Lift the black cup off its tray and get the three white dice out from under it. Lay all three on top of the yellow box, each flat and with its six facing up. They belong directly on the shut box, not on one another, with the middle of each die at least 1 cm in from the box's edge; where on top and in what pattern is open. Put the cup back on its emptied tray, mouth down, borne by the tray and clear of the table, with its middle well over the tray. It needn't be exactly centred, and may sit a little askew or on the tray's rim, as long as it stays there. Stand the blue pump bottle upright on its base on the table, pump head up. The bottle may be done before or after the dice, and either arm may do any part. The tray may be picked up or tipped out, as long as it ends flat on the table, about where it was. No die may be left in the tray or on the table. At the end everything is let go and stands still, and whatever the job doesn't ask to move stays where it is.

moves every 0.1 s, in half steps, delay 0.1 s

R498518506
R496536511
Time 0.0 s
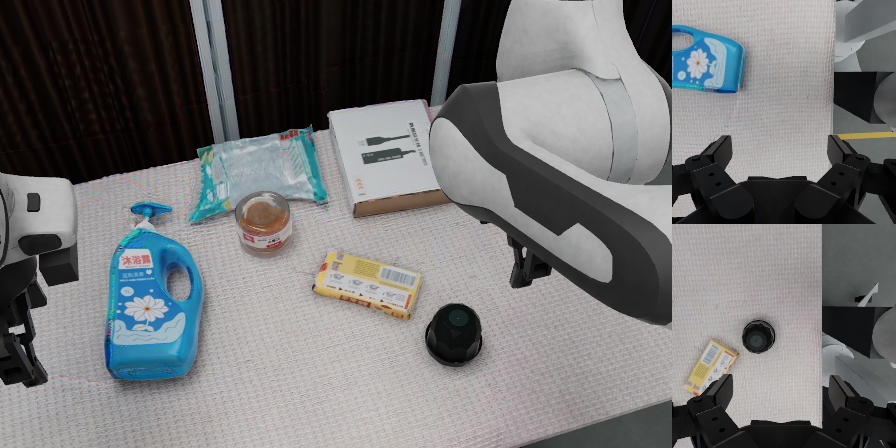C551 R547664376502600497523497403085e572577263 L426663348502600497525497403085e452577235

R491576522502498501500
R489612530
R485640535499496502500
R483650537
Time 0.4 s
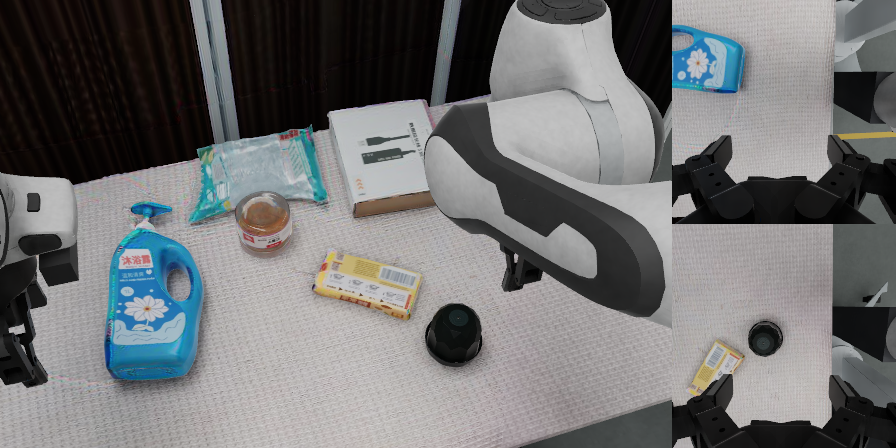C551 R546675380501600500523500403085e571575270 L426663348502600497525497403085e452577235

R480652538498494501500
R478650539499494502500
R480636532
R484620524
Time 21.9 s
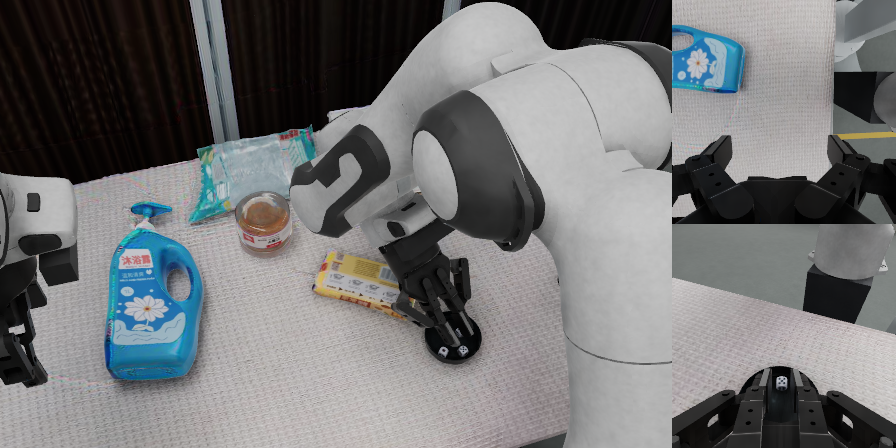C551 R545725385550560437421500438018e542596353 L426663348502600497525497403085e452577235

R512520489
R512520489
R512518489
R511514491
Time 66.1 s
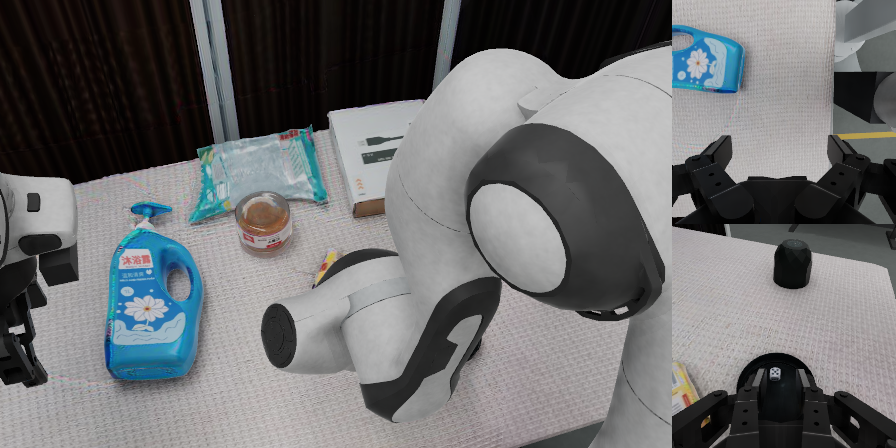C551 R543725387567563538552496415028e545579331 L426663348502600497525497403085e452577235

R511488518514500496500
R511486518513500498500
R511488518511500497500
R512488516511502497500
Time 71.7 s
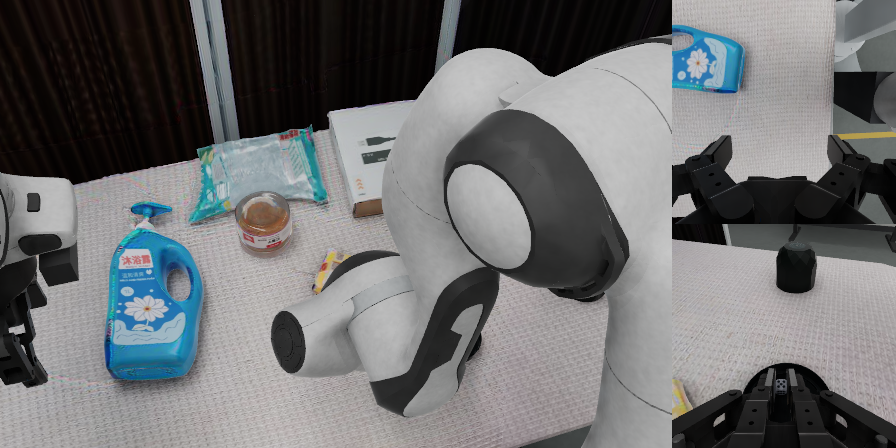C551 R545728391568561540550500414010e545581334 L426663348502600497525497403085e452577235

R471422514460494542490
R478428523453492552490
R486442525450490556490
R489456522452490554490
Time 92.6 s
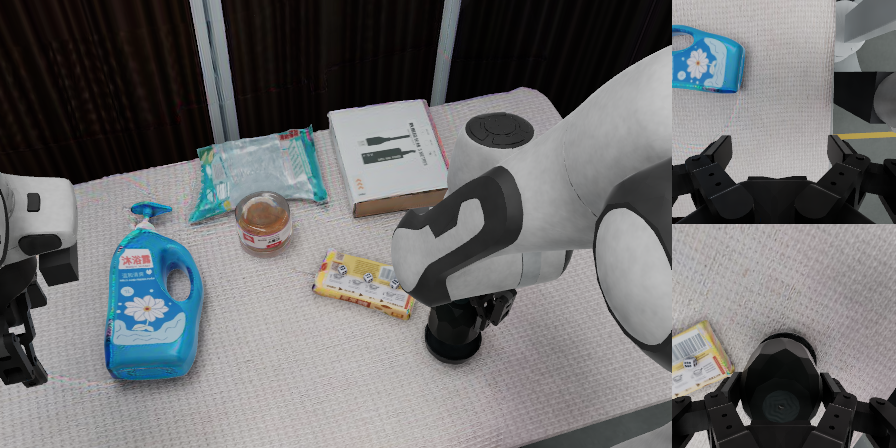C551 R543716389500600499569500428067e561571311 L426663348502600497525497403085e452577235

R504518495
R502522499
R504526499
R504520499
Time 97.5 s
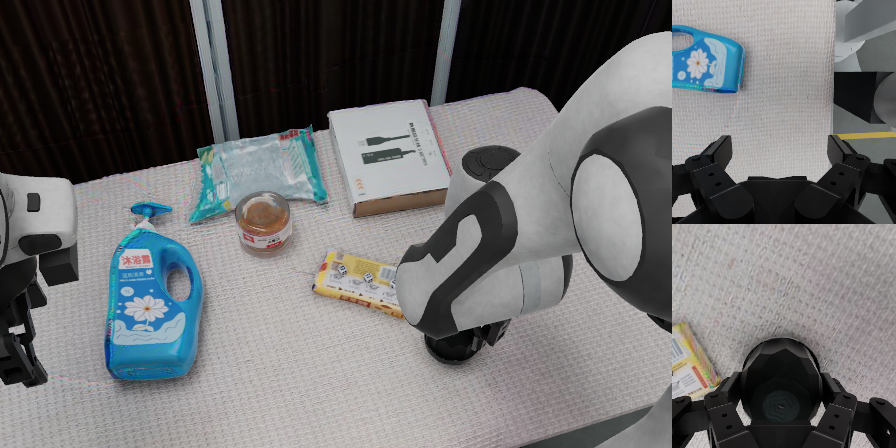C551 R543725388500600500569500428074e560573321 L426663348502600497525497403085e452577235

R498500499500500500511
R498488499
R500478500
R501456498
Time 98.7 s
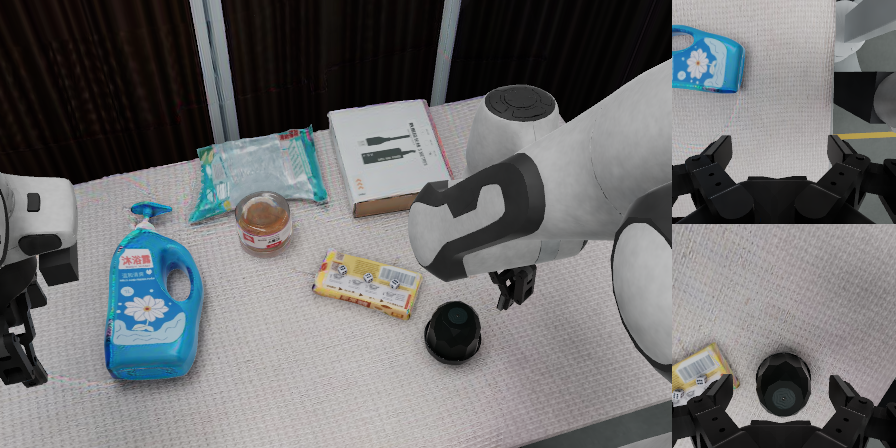C551 R551706395502600502567500426085e562570305 L426663348502600497525497403085e452577235

R507466485494494505500
R496480480494494505500
R492484479494494505500
R492484479496494505500
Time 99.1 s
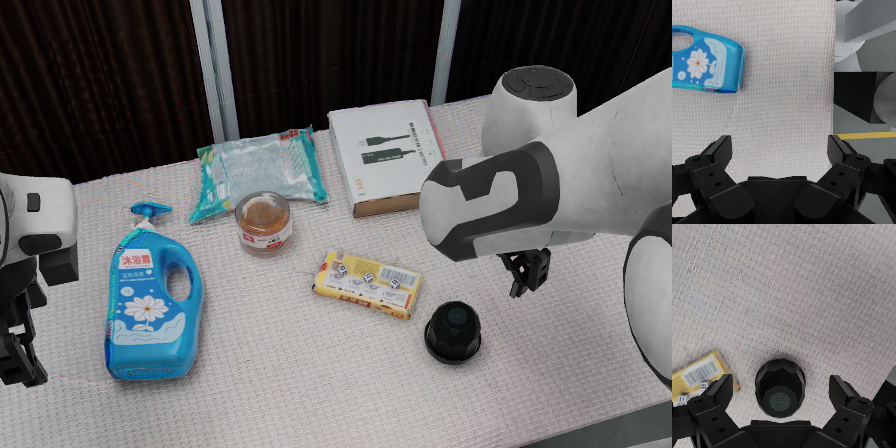C551 R553704396502600501567500426085e563570303 L426663348502600497525497403085e452577235

R491484481497496503500
R491484481497496503500
R491484481497496503500
R491484481497496503500
R491484481497496503500
R491484483497496503500
R494486486
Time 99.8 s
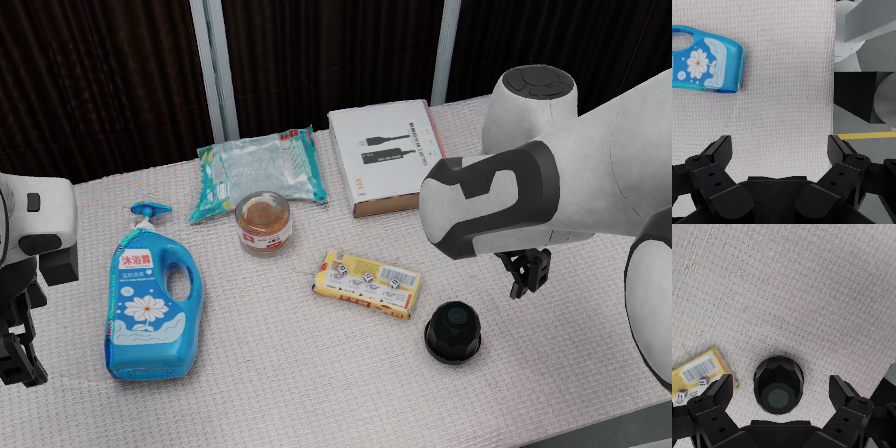C551 R552703395501600500568499426085e563570302 L426663348502600497525497403085e452577235

R497492489
R499498491
R500500492
R500502492
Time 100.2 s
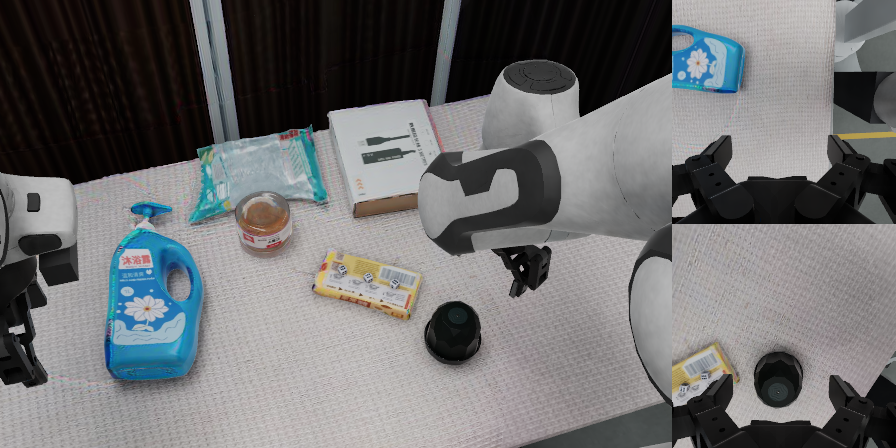C551 R552701395501600500568499427085e563569300 L426663348502600497525497403085e452577235

R500502492
R500502492
R500502492
R500502492
R500502492
R500500494
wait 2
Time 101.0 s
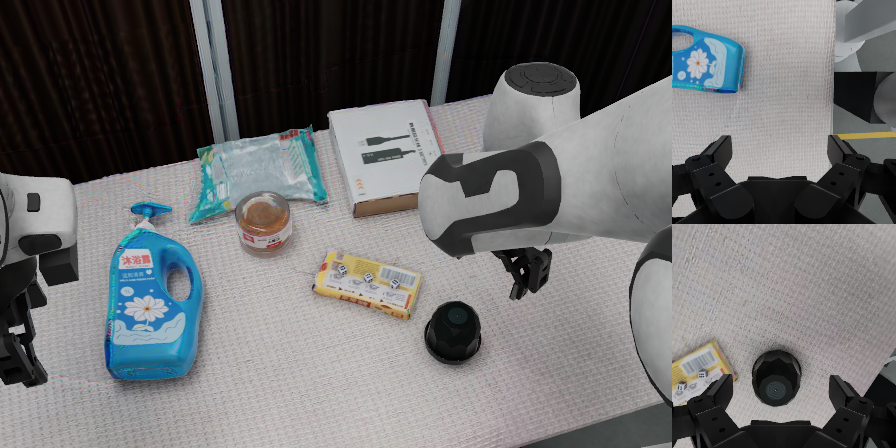C551 R552702394500600499569499427085e563569300 L426663348502600497525497403085e452577235

hold
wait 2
L500508519499492502473
L499518537498484501473
L501538580494468505477
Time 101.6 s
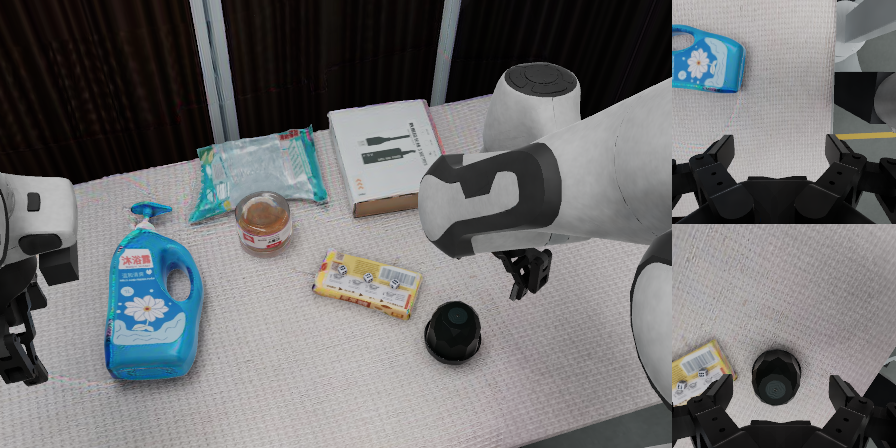C551 R551701394500600500569499427085e563569299 L426664349501600498527497404071e452576238

L500556615492454506487
L501570640490444505500
L503578656486440504500
L501582661487438502500
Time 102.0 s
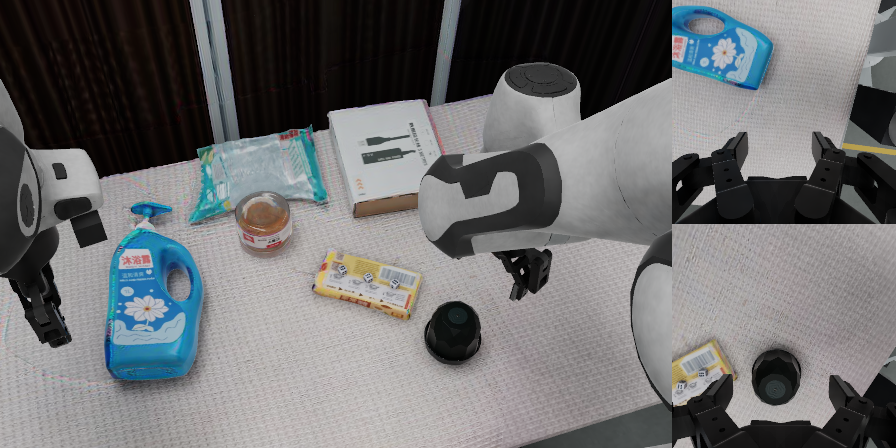C551 R551701393500600500569499427085e563569299 L426670364498600496549498413058e450572254

L500580665487436502500
L497580666488436505500
L493578667488438507500
L493578667487438509500
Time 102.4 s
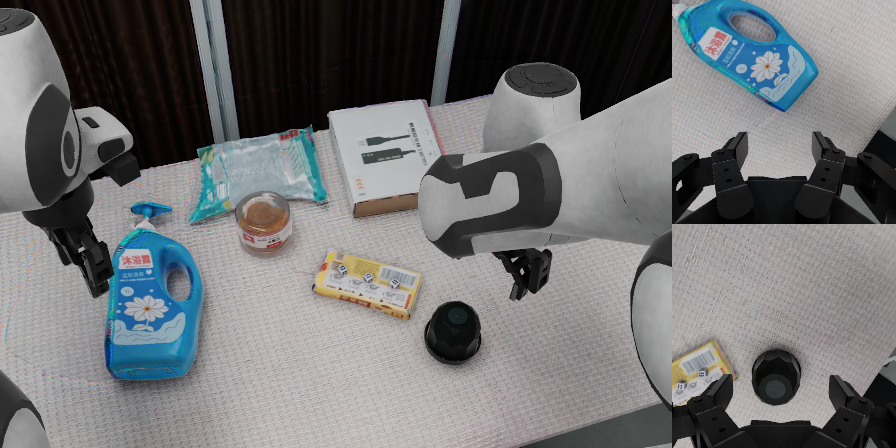C551 R551701393500600500569499427085e563569299 L427681385498600491574495432058e444571281

L493578667489438509500
L493578665487438509500
L497576662487438509500
L497576662487438509500
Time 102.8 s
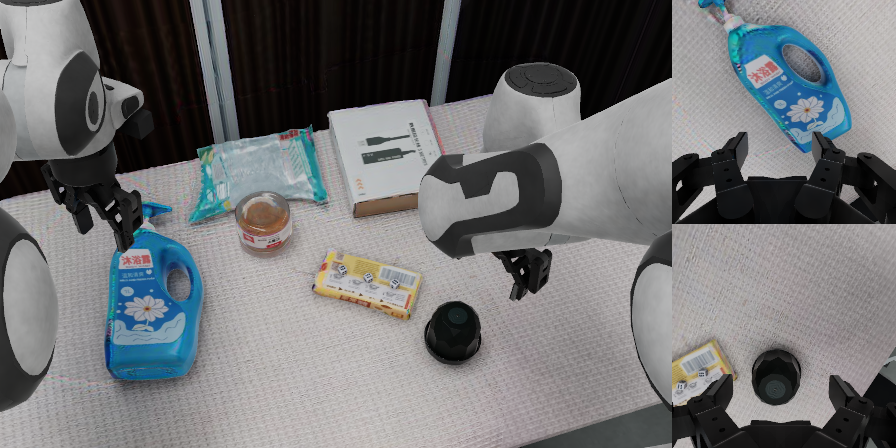C551 R551701393500600500569499427085e563569299 L426691407499599487591496458058e437580306

L497574662487438509500
L495576660486438510500
L493578659486440510500
L494578624489454509500
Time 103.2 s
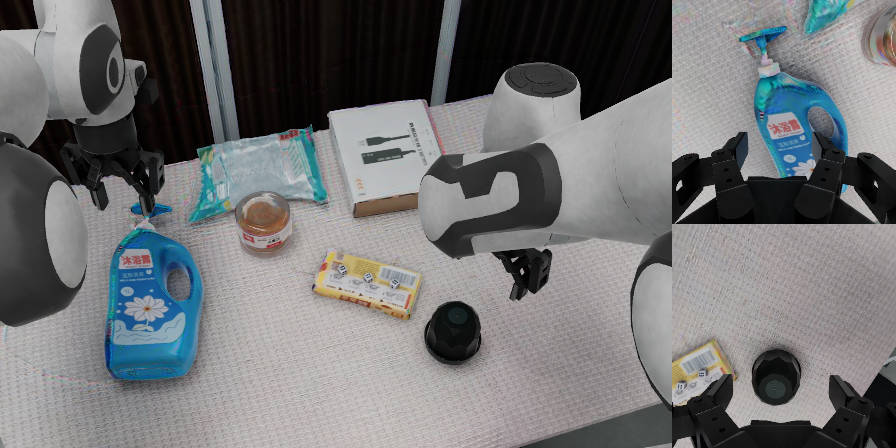C551 R551701393500600500569499427085e563569299 L427701427501598482599497488058e434594326

L496578589491466508500
L497564551494480505500
L496546526495488503500
L496526513497492503500
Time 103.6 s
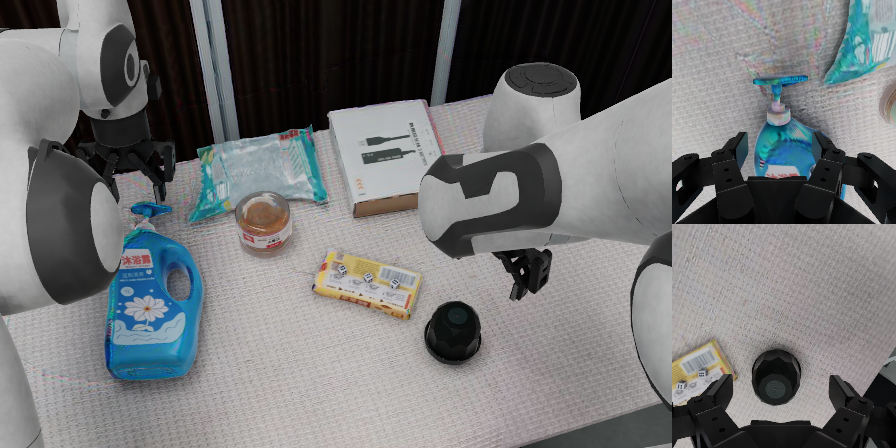C551 R551701393500600500569499427085e563569299 L427713436501598479600499500058e433607337

L497512510498494501500
L500504508
L501500509
L501500509
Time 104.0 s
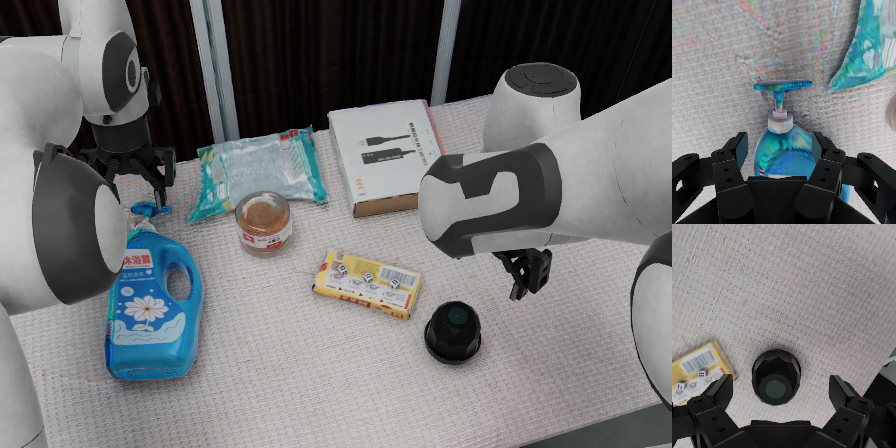C551 R552701393500600500569499427085e563569299 L426714437501598479600499501058e433609338

L502500507
L502502507
L502502507
L502502507
L502502507
L502502507
L502502507
L503502505
L503502505
hold
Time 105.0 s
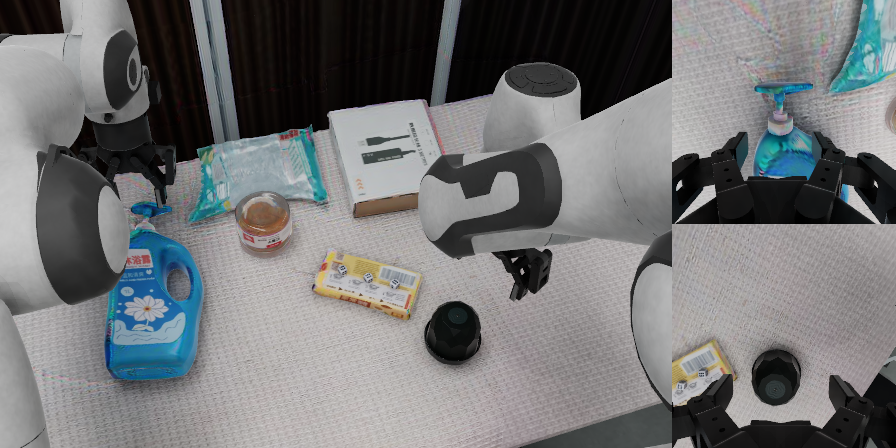C551 R552701393500600500569499427085e563569299 L426715437501598478600500503058e434610339

hold
hold
hold
hold
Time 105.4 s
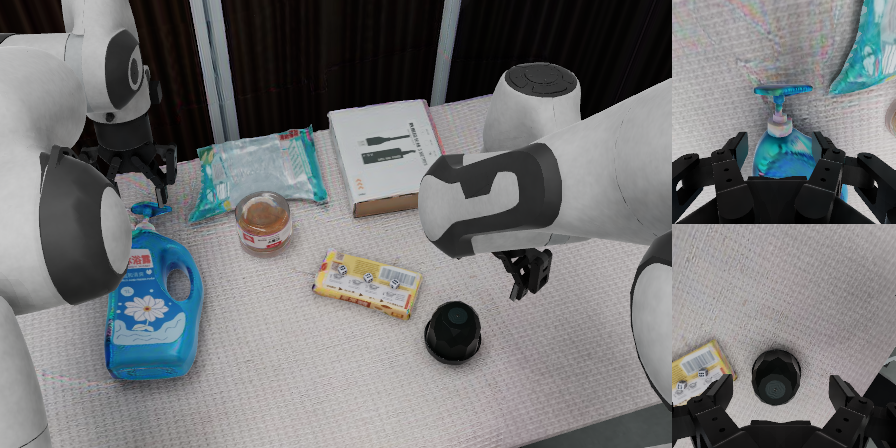C551 R552701393500600500569499427085e563569299 L426715438501598478600500503058e434611339

hold
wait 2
L499520498
L497538495500498500500
L499538496
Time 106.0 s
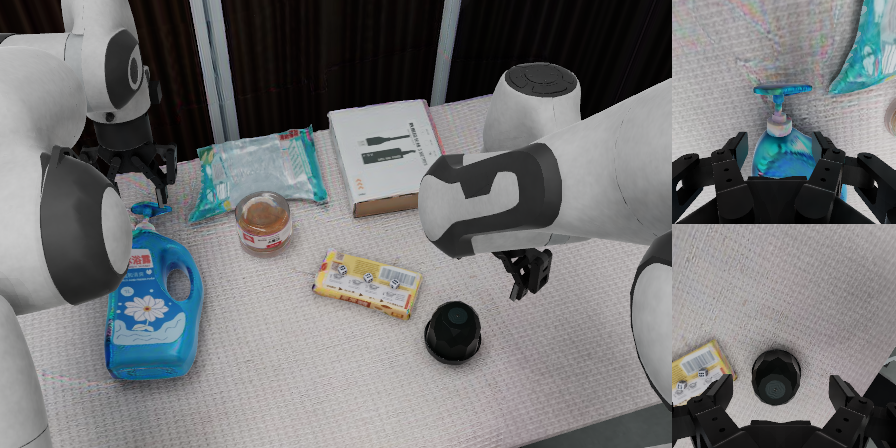C551 R552701393500600500569499427085e563569299 L426716437501597477600500503058e434611340

L499544496
L501542498
L500534500
L501532498
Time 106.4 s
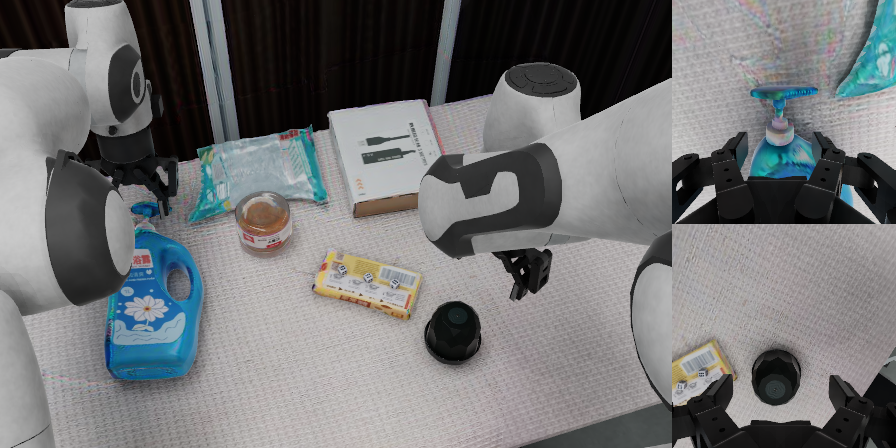C551 R552701393500600500569499427085e563569299 L426722436502597476600499504058e433614341

L501528496
L499524496
L500524494
L500520494
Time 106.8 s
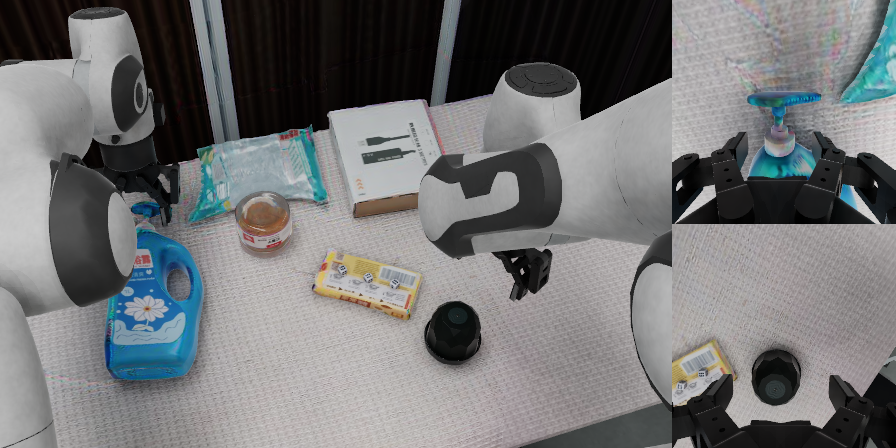C551 R552701393500600500569499427085e563569299 L426725436502597476600499504058e433615342

L500520494
L502520494
L502516494
L502512494
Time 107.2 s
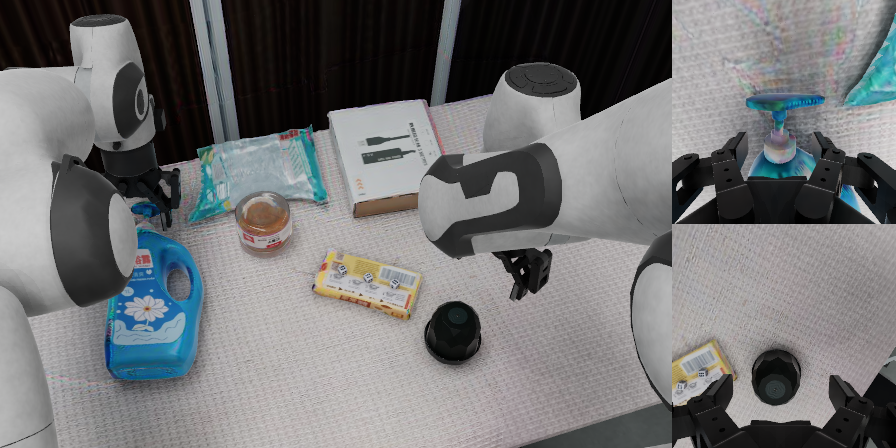C551 R552701393500600500569499427085e563569299 L426728436502597476600499504058e433616342

L501508496
L501506496
L501504496
L501504496
L501504496
L501504496
L499504496
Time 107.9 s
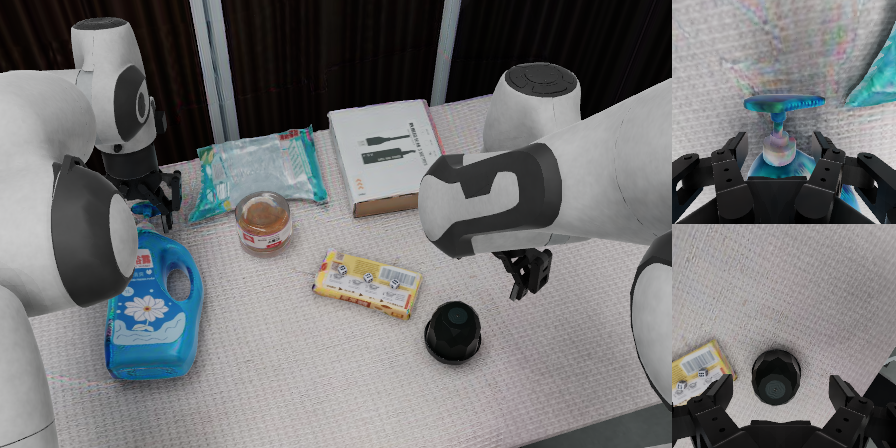C551 R552701393500600500569499427085e563569299 L426728436502597476600499504058e433616342

L500502494
L500498494
L500494494
L499492496
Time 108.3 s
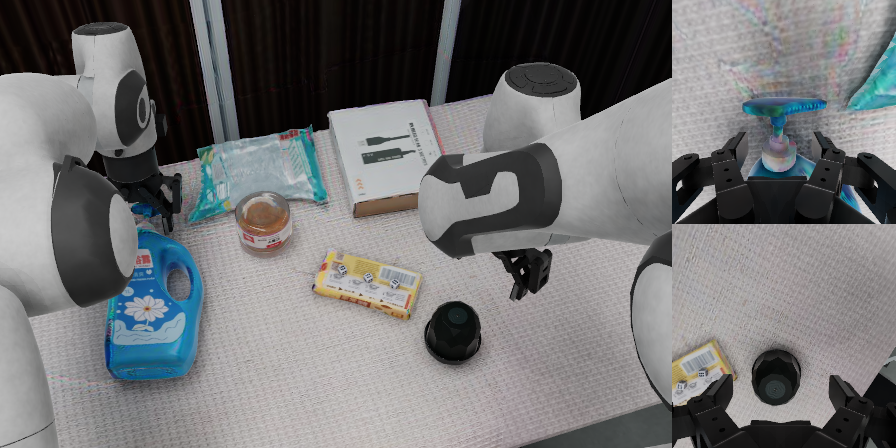C551 R552701393500600500569499427085e563569299 L426730436501597477600499504058e433616342

L499492496
L499492496
L499492496
L499492496
L500492494
L502494494
L502494494
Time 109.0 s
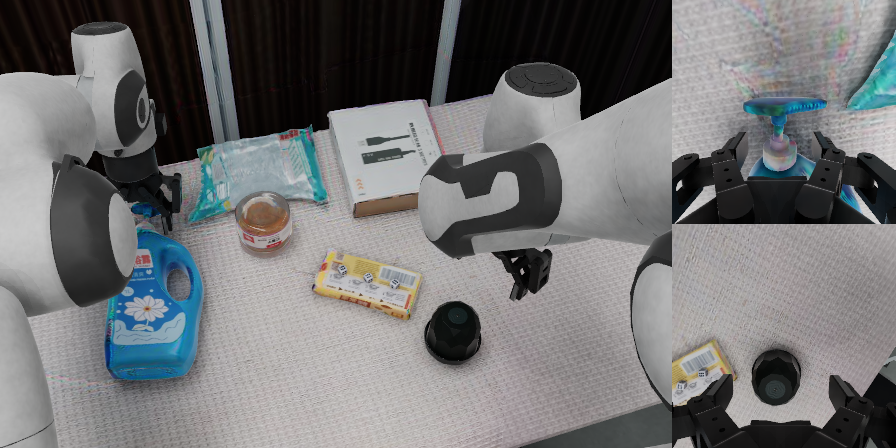C551 R552701393500600500569499427085e563569299 L426729436501597478600500504058e433615342

L501498496
hold
hold
hold
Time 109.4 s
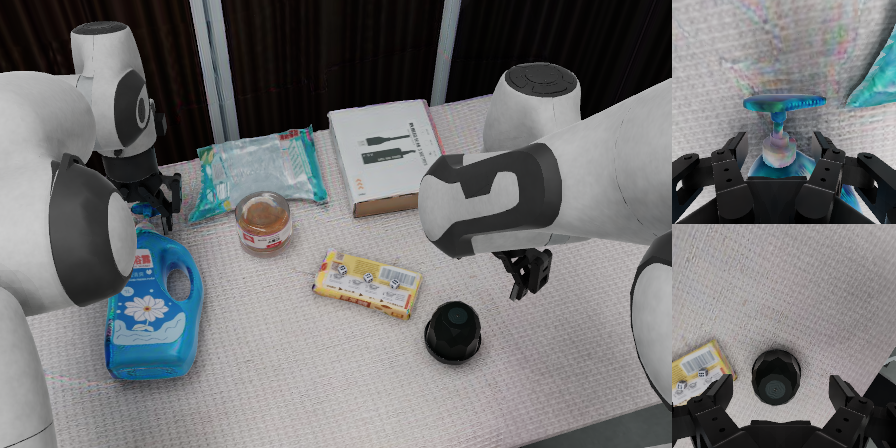C551 R552701393500600500569499427085e563569299 L426729435501597478600500504058e433615341

L501498498500500500460
L501498498500500500460
L500498500500500500460
L500498500500500500460
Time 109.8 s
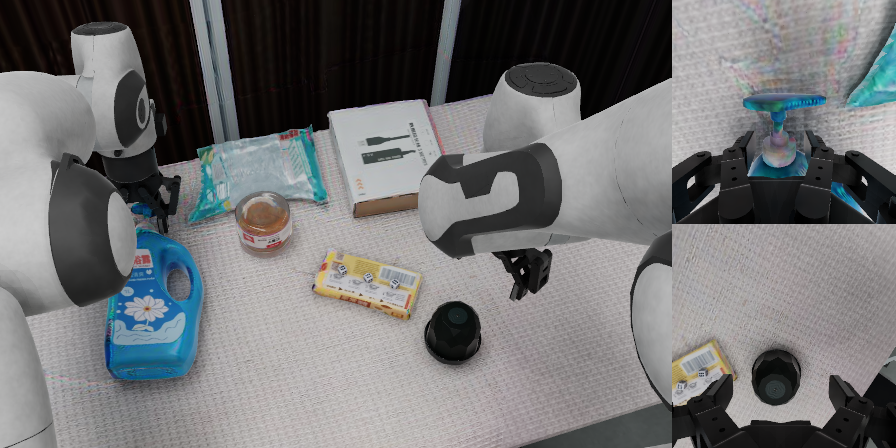C551 R552701393500600500569499427085e563569299 L426729435501597478600500504034e433615341

L500498500500500500466
L499498498499500502471
L499500498499500502471
L499500498499500502471
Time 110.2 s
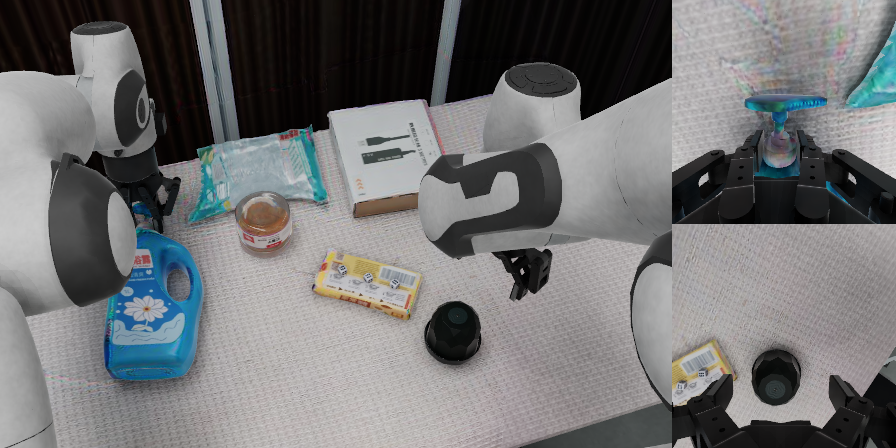C551 R552701393500600500569499427085e563569299 L426729435501598478600500504029e433614341

L503490497504502501490
L505482497508504500490
L516464496516508501490
L526448497523514501490
L545426497532522499490
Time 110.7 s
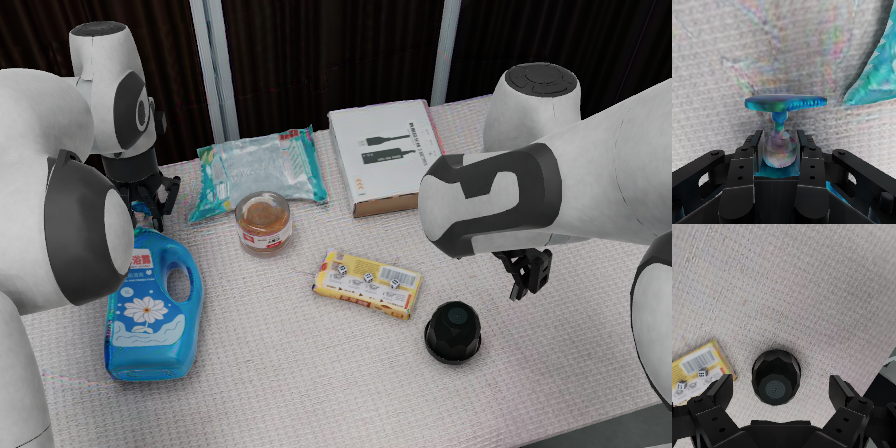C551 R552701393500600500569499427085e563569299 L427726435501599483600500503029e434609338

L560408495538528499490
L572396491542534498490
L576388484545536497490
L577388475545538495490
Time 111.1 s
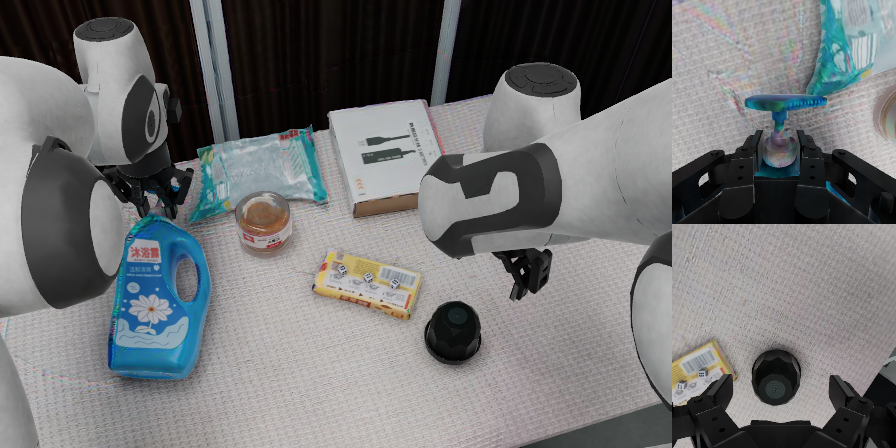C551 R552701393500600500569499427085e563569299 L436716436501600503599499490029e436597329

L574388468544540493490
L568392462545540491490
L562396460543542488490
L553400456544542486490
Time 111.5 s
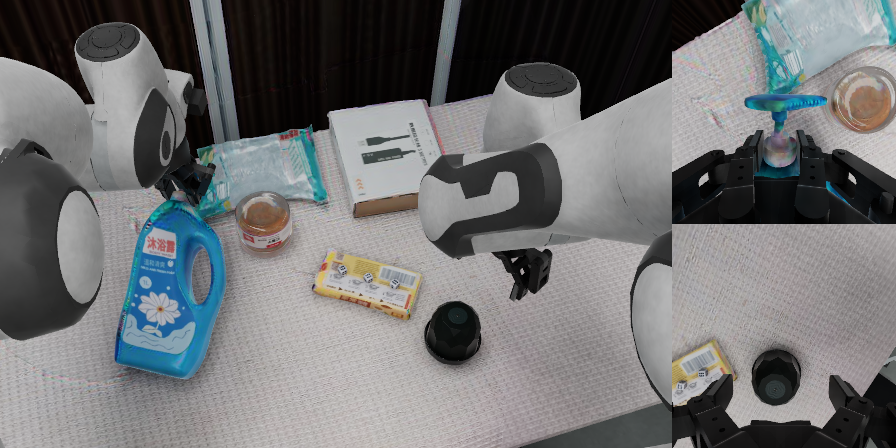C551 R552701393500600500569499427085e563569299 L447703432509597524596499471029e438585317

L548402454544540486490
L539406453544540486490
L533410454541538488490
L523430467531530493490
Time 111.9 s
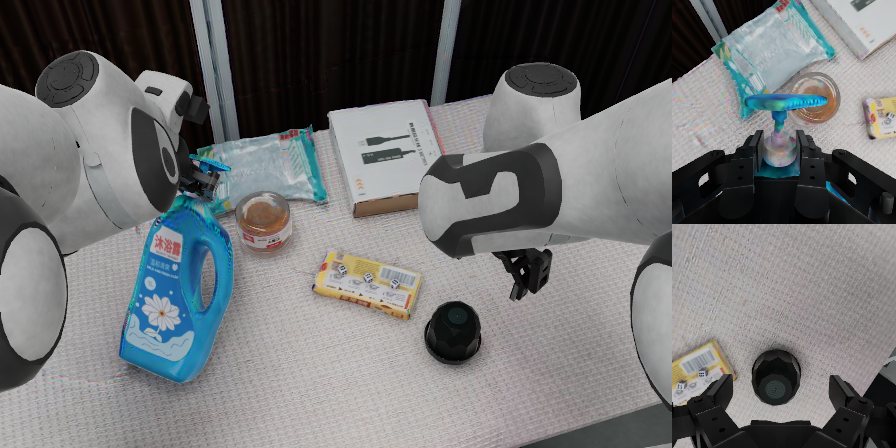C551 R552701393500600500569499427085e563569299 L454692425524589539589496454029e438578305

L515432471531528493490
L513446485525522495490
L512438481528526490490
L509432471532532485490
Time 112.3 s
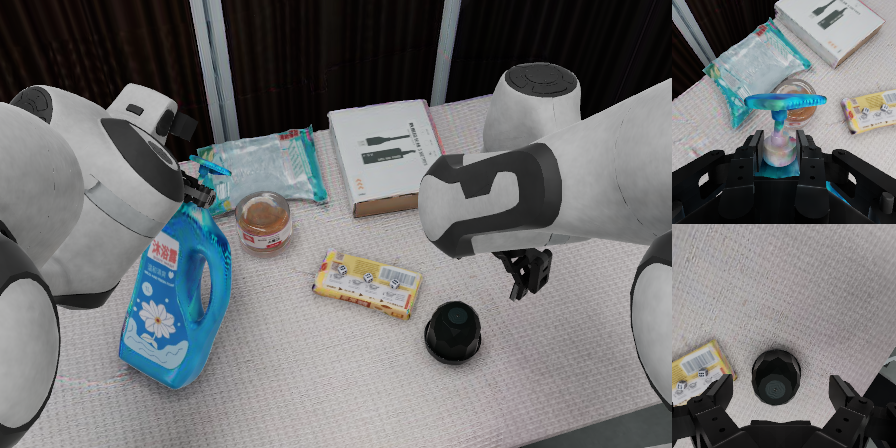C551 R552701393500600500569499427085e563569299 L454687419532582547585497447029e441574295

L505426464537536480490
L496424457541536477490
L489424453543536475490
L480426450543532475490
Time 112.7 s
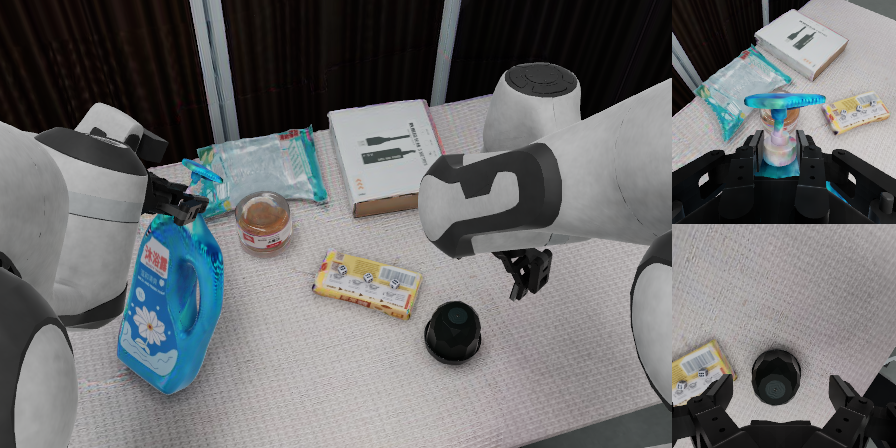C551 R552701393500600500569499427085e563569299 L453681411549569553576495436029e445572287

L470428447542530473490
L461432448542526473490
L457434449542524471490
L455440455540520472490
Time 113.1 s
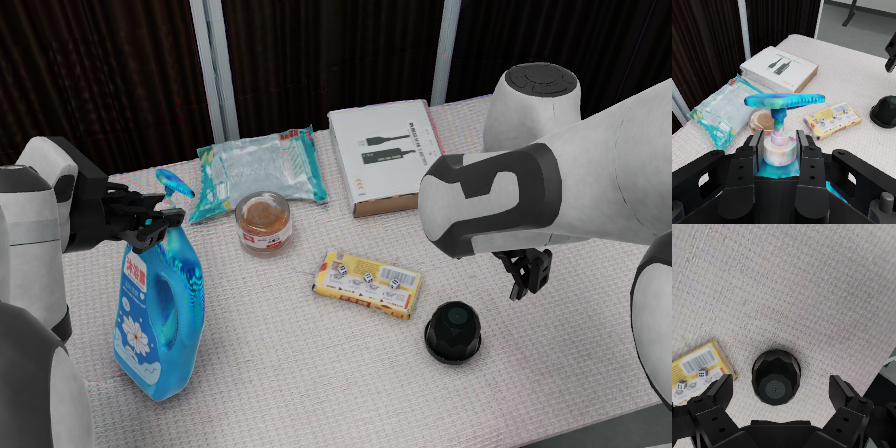C551 R552701393500600500569499427085e563569299 L447675401564552557568495427029e447570281

L455446461537516474490
L459452469534512477490
L463456476532510478490
L469460484527510479490
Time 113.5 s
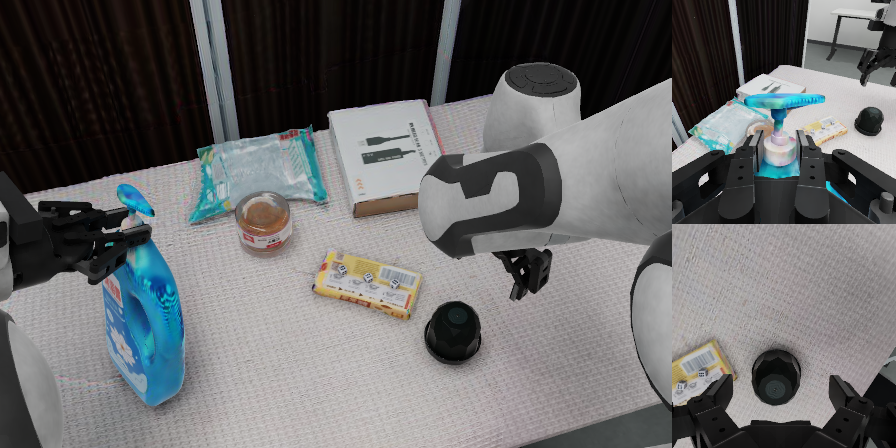C551 R552701393500600500569499427085e563569299 L439672392571537560565497424029e444570280

L471464491525510480490
L480468498522510484490
L485470502521510487490
L494470506517510491490
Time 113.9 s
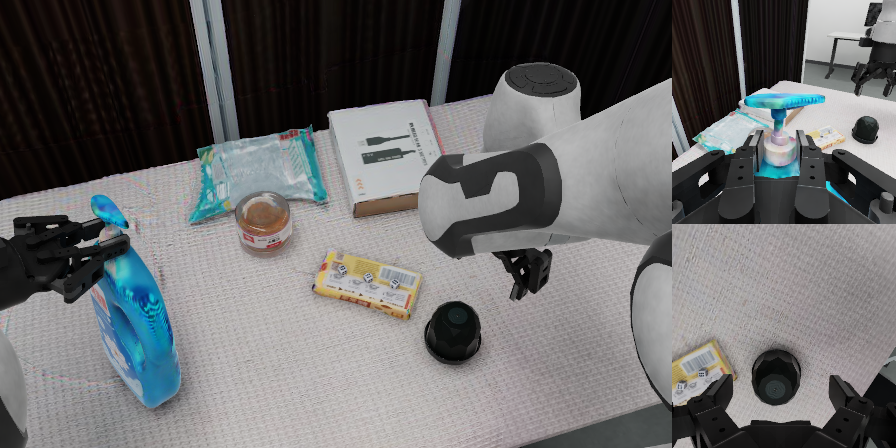C551 R552701393500600500569499427085e563569299 L435671389573528562565496424029e441570280

L501472511516510495490
L504472514514510496490
L504472514513510498490
L504472514513510498490
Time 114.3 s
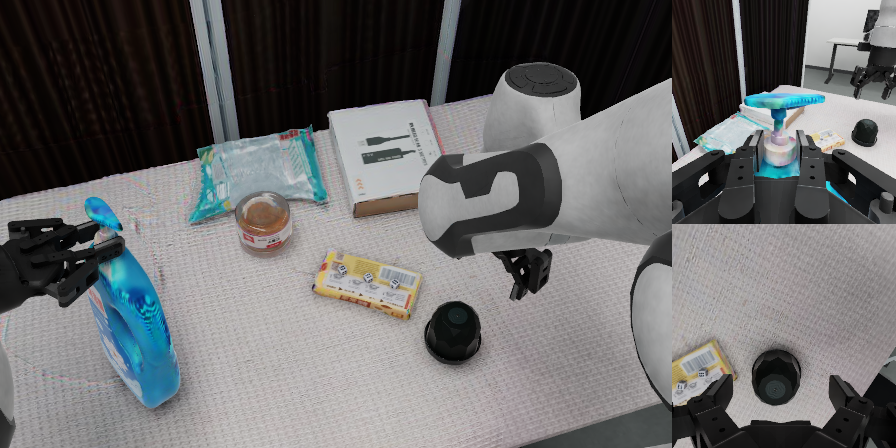C551 R552701394500600500569500427085e563569299 L434671388574526562565496424029e439570281

L504472514513510498490
L504472514513510498490
L504472514513510498490
L502472515511508497490
L500472515507506496490
L498476514506504495490
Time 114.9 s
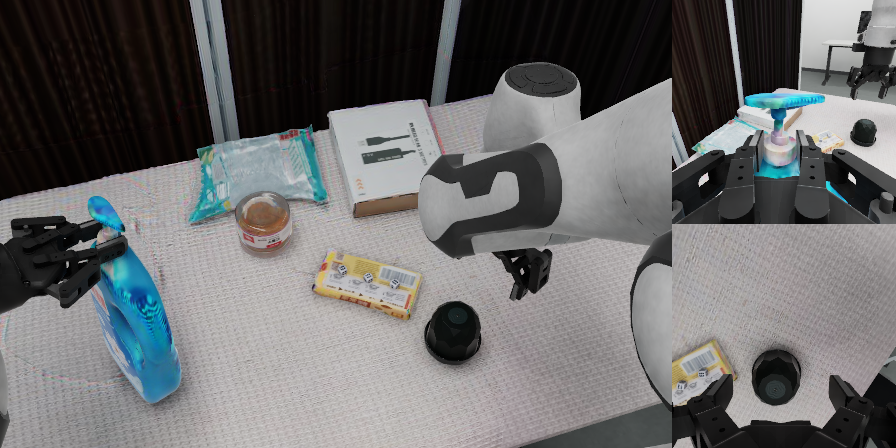C551 R552701394500600500569500427085e563569299 L435670389575524561563500422029e438571282

L497478510
L498480508
L498480506
L500480506
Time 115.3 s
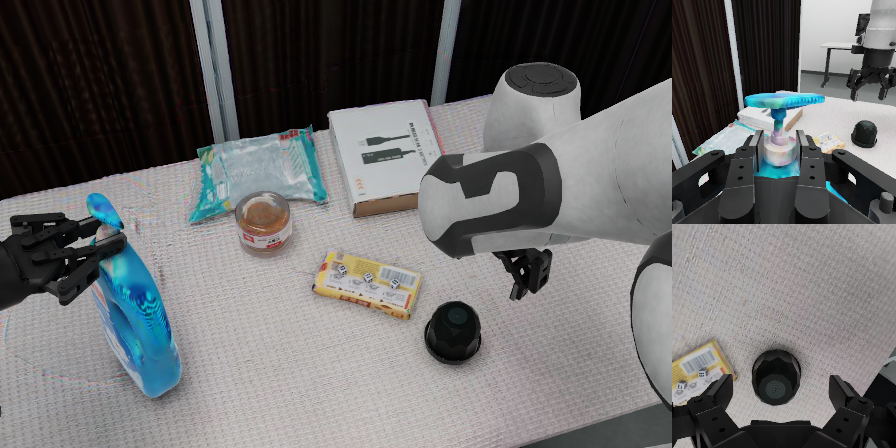C551 R552701394500600500569500427085e563569299 L435670389576523561563500422029e437571282

L500478506
L500478508
L500478508
L500478508
L500478506
L500480506
L500482506
L499484504
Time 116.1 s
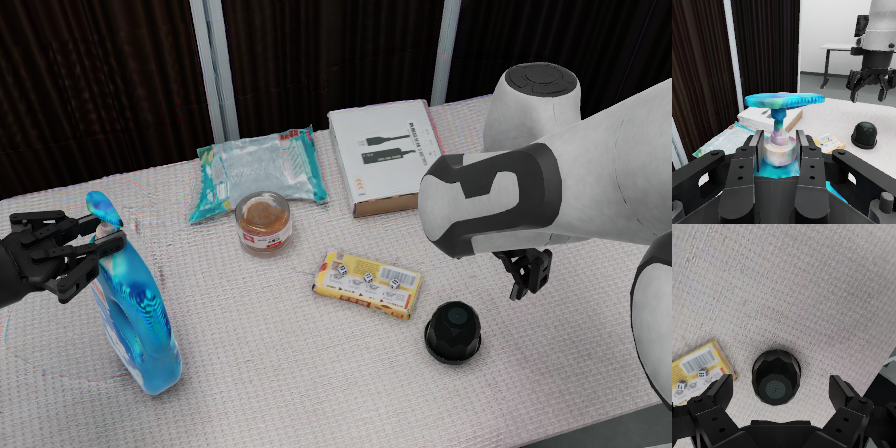C551 R552701394500600500569500427085e563569299 L435669390576522561562501422029e437571282

L499486504
L499486504
L499486504
L499486504
L499486504
L499488504
L501492502
L502494501
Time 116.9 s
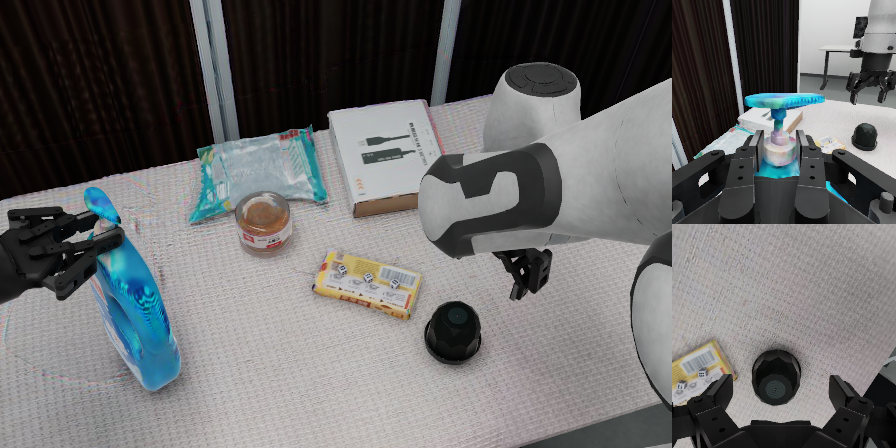C551 R552701394500600500569500427085e563569299 L435668390577521561562501421029e437571282

hold
hold
hold
L502500501499500496490
L502500501502500492490
